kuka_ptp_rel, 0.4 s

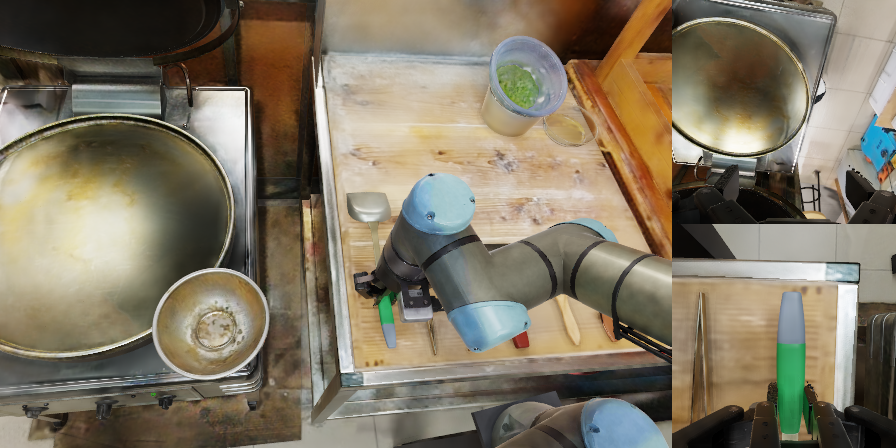R joints 101 -99 142 -133 -91 18, 289 -222 124, -1 0 -100, 12 99 0, 22. L joints 73 -127 112 -105 -82 -14, 376 476 493, 50 1 -87, -1 100 0, 87. Camera 79 1 830, 45 -21 -87, -23 -97 12

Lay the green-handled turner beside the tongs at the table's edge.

R: PTP_REL {A1 -0.22, A2 2.37, A3 1.67, A4 -4.19, A5 -0.15, A6 -0.01}
R: GRIP(0.3)
L: GRIP(87.6)
